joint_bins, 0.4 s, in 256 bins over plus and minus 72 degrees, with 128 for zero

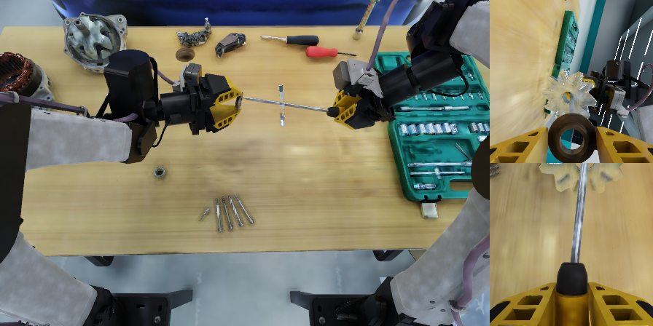R joints -12 118 92 -75 -40 -107, 369 -195 98, -1 66 -75, 100 3 1, 22. L joints -10 107 45 41 62 -85, 375 14 126, 28 -94 -18, 27 -10 96, 35. Camera 64 -3 550, 40 -1 -92, 0 -100 1

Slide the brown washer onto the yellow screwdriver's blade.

128 128 128 128 128 128 0 121 128 128 128 118 129 32
